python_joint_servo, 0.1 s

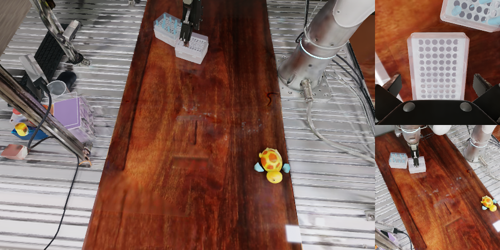R joints -4 -12 5 135 -1 57 22, 437 -96 81, 0 0 -100, -33 -94 0, 96. Camera 399 597 691, 4 -45 -89, -100 -7 0
arm.servo_j([-0.067, -0.218, 0.087, 2.356, -0.026, 0.998, 0.382])
arm.gripper.move(0.096)

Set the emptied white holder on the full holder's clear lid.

arm.servo_j([-0.064, -0.255, 0.080, 2.369, -0.031, 1.043, 0.387])
